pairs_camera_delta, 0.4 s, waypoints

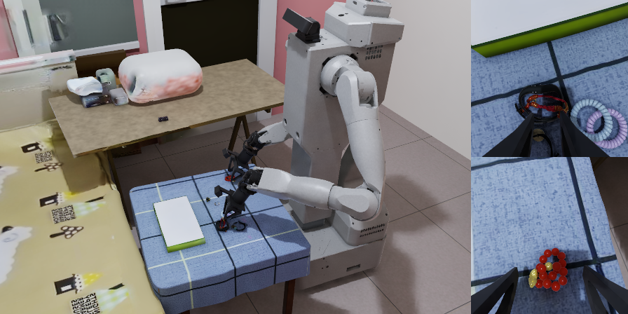R -19 80 2161, -56 73 40, -15 -56 81, 70. L -39 238 1889, -53 73 43, -6 -54 84, 28. Camera 1322, 0 -83 -56

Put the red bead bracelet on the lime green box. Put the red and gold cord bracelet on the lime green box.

R: position x=+1 y=+22 z=+14 rotation rx=-0.2 ry=+0.4 rz=+0.4 grip=-2 | L: position x=-3 y=+13 z=+29 rotation rx=+1.3 ry=-2.3 rz=-1.8 grip=-1
